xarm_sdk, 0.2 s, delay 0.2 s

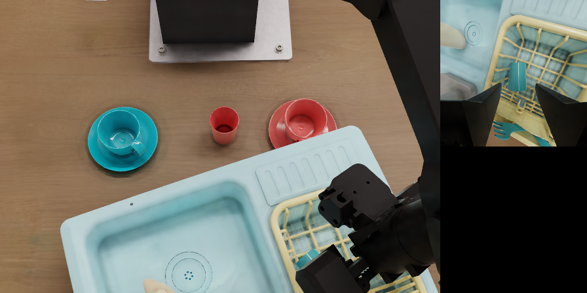R 429 151 127, 2 -32 -95, -57 78 -28, 49. Camera 539 11 787, -36 1 -93, 2 100 0
arm.set_servo_cartesian([429.2, 151.1, 127.2, -163.8, -9.8, -146.7])
arm.set_gripper_position(480)

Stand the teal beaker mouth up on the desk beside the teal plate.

arm.set_servo_cartesian([427.5, 148.9, 106.2, -163.3, -10.3, -145.7])
arm.set_gripper_position(494)
